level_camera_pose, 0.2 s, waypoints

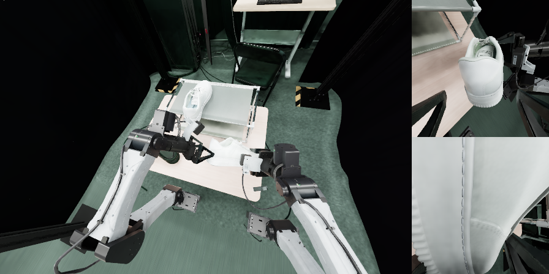R 133 567 172, -39 71 59, 19 -56 80, 66. L -64 462 181, 75 65 7, 53 -53 -67, 97. Camera 717, -11 89 45, 99 13 0
R533642293461571559519444580066 L484615295575565507553447433097

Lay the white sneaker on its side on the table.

R532647288475588541520464591026 L478614304568566533567463436098
